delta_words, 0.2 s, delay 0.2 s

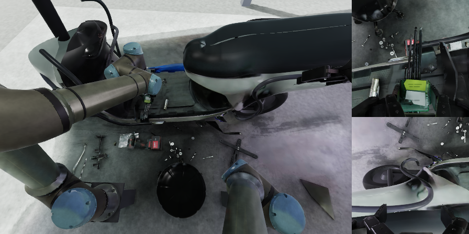R 423 338 293, 1 88 47, -100 -1 3, 88. L -176 687 468, 3 99 -16, -99 5 13, 51. Camera 1131, -1 89 45, 100 1 0

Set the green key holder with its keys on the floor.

L up 12 near 16 tipaway 2 close 40
